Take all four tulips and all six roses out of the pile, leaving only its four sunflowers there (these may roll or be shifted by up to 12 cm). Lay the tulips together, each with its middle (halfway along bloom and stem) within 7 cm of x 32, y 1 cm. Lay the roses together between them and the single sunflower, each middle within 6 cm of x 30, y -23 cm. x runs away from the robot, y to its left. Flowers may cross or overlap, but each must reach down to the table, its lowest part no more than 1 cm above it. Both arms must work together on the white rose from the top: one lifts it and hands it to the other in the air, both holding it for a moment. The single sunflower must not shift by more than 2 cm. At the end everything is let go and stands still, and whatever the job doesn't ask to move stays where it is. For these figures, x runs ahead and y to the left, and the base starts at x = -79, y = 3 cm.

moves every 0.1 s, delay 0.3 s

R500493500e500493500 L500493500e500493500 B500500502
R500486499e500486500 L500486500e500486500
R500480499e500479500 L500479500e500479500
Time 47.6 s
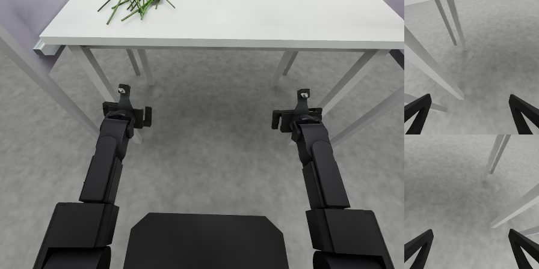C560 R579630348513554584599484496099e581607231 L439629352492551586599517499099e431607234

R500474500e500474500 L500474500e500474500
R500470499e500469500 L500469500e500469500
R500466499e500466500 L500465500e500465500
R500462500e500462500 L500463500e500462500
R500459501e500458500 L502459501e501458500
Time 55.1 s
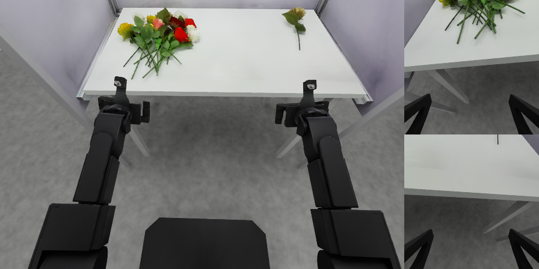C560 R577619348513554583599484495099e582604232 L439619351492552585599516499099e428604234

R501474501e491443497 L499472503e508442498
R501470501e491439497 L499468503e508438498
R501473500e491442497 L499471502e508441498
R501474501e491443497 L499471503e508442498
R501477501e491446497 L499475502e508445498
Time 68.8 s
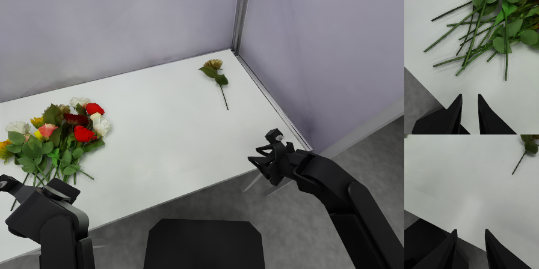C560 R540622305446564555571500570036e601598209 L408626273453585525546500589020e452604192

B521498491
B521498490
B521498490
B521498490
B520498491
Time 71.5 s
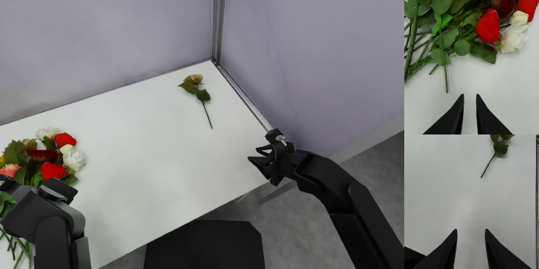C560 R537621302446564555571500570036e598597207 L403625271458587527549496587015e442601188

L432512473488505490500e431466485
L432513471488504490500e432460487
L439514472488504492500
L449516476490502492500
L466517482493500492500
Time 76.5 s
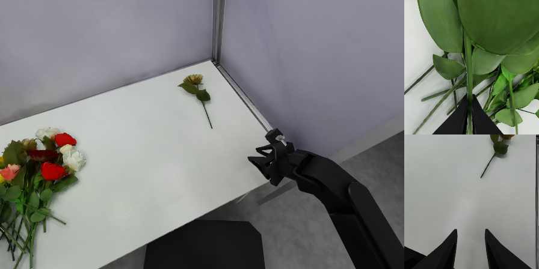C560 R537621302446564555571500570036e598597207 L360637259485598513561499579005e395574183

L502493495e499492493
L501497493e498492494
L503500493
L502498498
L502498498
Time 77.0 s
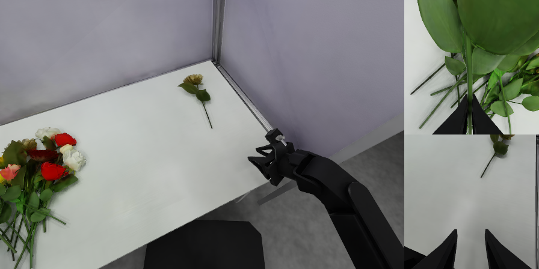C560 R537621302446564555571500570036e598597207 L359631258480597516561499579005e395572180

L502498498
L501499497
L501500497
L500499499
hold
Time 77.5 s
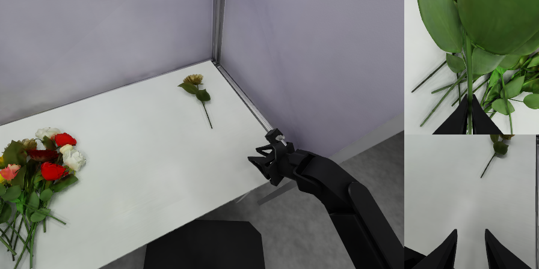C560 R537621302446564555571500570036e598597207 L360631258480597516561499579005e395571180

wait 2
L505499503
L510499507500501500496
L521498518500503500496
L530497526500503499496
L543495541502505498496
L550493549503505499496
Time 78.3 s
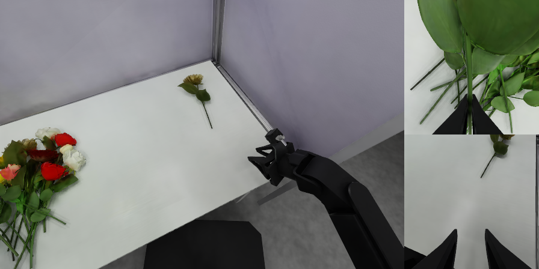C560 R537621302446564555571500570036e598597207 L363631258479597513561502579005e394572182

L557493553503506499496e488514545
L560494554502507498496e485511553
R497499500 L558492552501508499496
R493500501500501501500 L559493554502507498496
R484501501501502501500 L561495552502507498496e497511571
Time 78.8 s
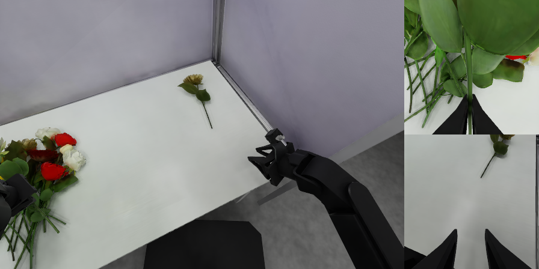C560 R537621302446564555571500570036e597597207 L388631275482598512566503575005e392579198

R474502499500502502500 L561496551501506498496e500506576
R460501499500503504500 L557494550500507499496
R457501500502504503500 L555495552501505499496
R451500499501503505500 L555497549500506500496
R451502497500503505500 L554496549499507501496
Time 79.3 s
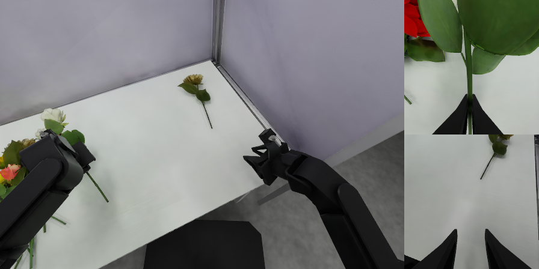C560 R532622304450564559575497566036e591600207 L419629298487598515573499568005e392583231

R452507498501504504500 L555500548499505500496e536494568
R468506496499502503500 L539499532500503499496
R468507492497502503500 L539499528499502498496
R466504497500504502500 L538499534499502500496
R451506495499503504500 L552498545500504499496
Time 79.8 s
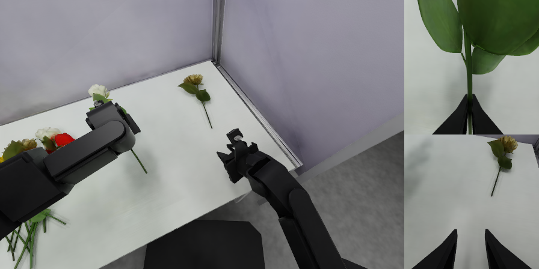C560 R512623306452559565579498561036e573606207 L445629317490598515579499561005e402579265

R455505494498502504500 L553500540500504497496
R467507495498502503500 L543506533498503498496
R478506496e492497504 L532506527e534494523
R482505494498501501500e499497506 L527501527500500499496e528490522
R488502496 L517494524
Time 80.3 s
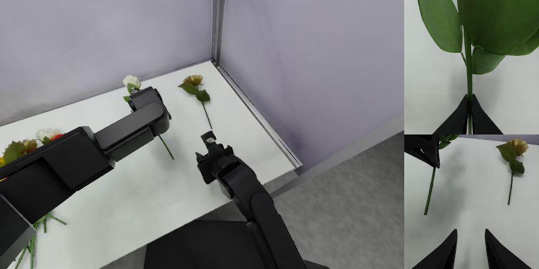C560 R501627305456557570584498554036e562610205 L468635328491599512584501554005e421584277

R495502499 L517497514500501499496
R499501501 L512497508
Re507496506 L509495507
Re507496506 L508493507
L508493507
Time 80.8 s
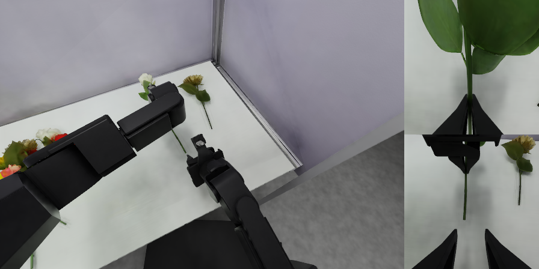C560 R496629303457557569585501553036e560611205 L474637334492599511585501553005e430583282

L508493507
L508493507
L507494506
L503496503
L501498502
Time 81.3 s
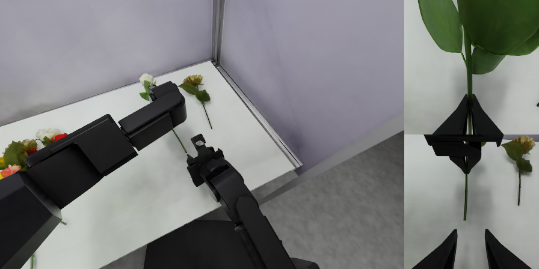C560 R496629304457557569585500553036e562611207 L475636335492599511585501553005e431583282

L500498501
L500498501
L501498501
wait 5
R498501503500500501493
R496503506500500501492
R492508512
R488511517e497501524
R485512518e496501527
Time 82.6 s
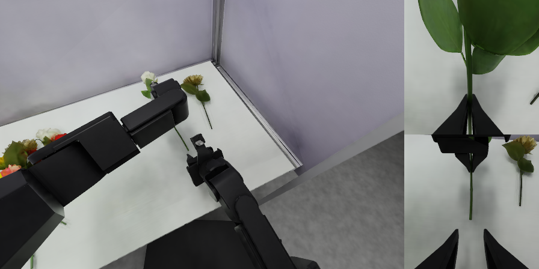C560 R496630305456557569585500553028e562611209 L476636335493599512585500553005e432583283

R483510516
R488511512
R488509509
R487502506e496499513
R489499505e499499513
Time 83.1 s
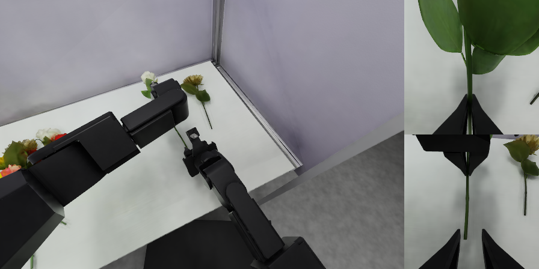C560 R493636313457558569585499553028e562611218 L476636335493599512585500553005e432583283

R492497502
hold
hold
hold
R500500499500500500473
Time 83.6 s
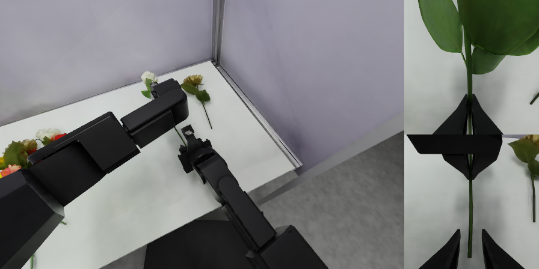C560 R489637315456557569585501553028e561611223 L476636335493599512585500553005e432583283

R500500499500500500473
R500500499500500499487
hold
hold
hold
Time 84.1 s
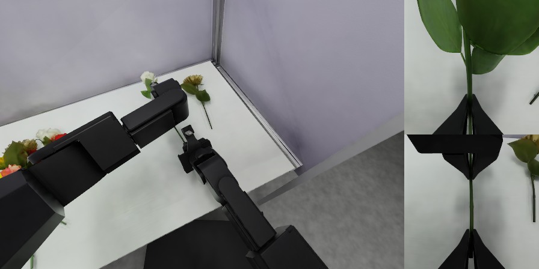C560 R489637315456557570585501553005e561611223 L476636335493599512584500554005e432583283

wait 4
L499499499500500500518
L499499499500500500518
L499499500500500500514
hold
hold
hold
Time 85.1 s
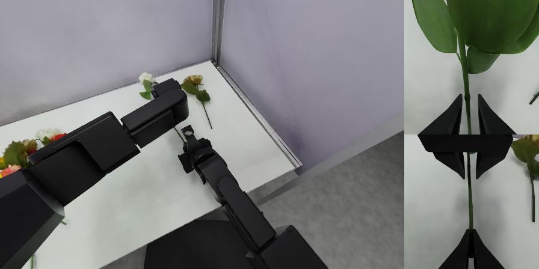C560 R489637315457557570585500553004e561611223 L476636336493599512585500553020e432583283

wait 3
L500498499
L500496499
L500492500
Re507498506 L500487501
Re508498507 L494483500e486479512
R502499501 L486481499e479477511
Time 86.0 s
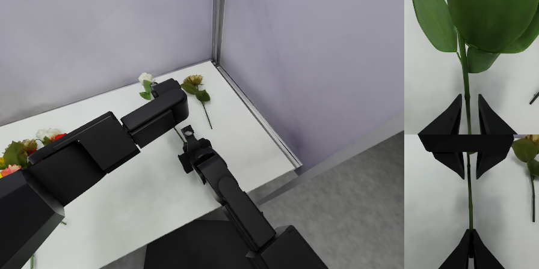C560 R489637315457557570585500553004e561611223 L477635335493599511584500554020e431581284

R502498502 L471479497503502503500
R502498502 L465485489
R502498502 L453493475502501502500
R501498502e508498508 L447498466502502501500
R502500502500497500496e512497512 L445505452501503501500
